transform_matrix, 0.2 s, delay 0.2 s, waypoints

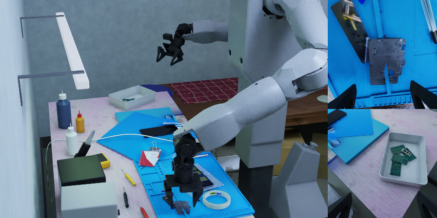R 331 -435 178, 63 54 -56, 65 -76 0, 82. L 527 583 35, 1 0 -100, -99 10 -1, 68. Camera 885 1792 888, -22 -89 -39, -97 24 0
right matrix: 0.425 0.651 0.629 0.331 0.365 -0.759 0.539 -0.435 0.828 0.001 -0.560 0.178; gripper: 0.082
left matrix: -0.101 -0.995 0.007 0.527 -0.995 0.101 0.001 0.583 -0.001 -0.007 -1.000 0.035; gripper: 0.068

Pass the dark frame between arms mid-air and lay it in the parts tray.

right matrix: 0.425 0.647 0.633 0.330 0.362 -0.763 0.536 -0.435 0.830 0.001 -0.558 0.177
left matrix: -0.100 -0.995 -0.001 0.526 -0.995 0.100 -0.001 0.581 0.002 0.000 -1.000 0.013; gripper: 0.069
